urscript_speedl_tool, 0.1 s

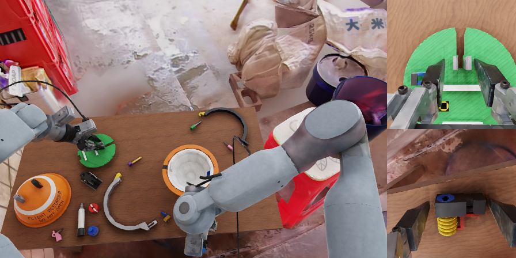R 19 916 152, 5 100 7, -99 5 12, 68. L -351 881 439, 37 90 20, 47 0 -88, 32. Camera 1381, 0 87 50, 100 0 0

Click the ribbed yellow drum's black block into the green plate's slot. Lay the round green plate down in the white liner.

speedl(in_tool([-0.008, 0.002, 0.012, -0.01, -0.01, -0.08]), a=5) # right
rq_move(183) # right
speedl(in_tool([0.003, -0.003, 0.006, 0.00, 0.00, 0.00]), a=5) # left
rq_move(173) # left
